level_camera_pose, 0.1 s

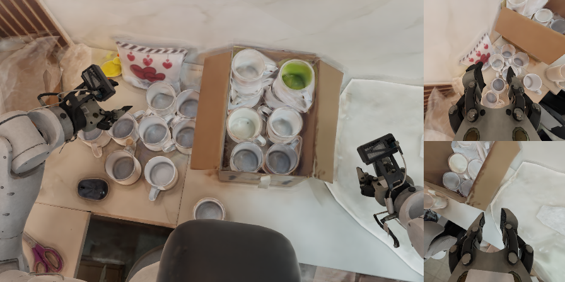R 336 946 133, -23 80 56, 92 -1 40, 34. L -207 951 292, 62 58 53, 58 11 -81, 47. Camera 1228, 0 98 20, 100 0 0
R584736283477580556592499540034 L448738323562558553558511419047

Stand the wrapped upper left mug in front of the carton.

R578737285481587546590497543033 L457739325562564546552512415046
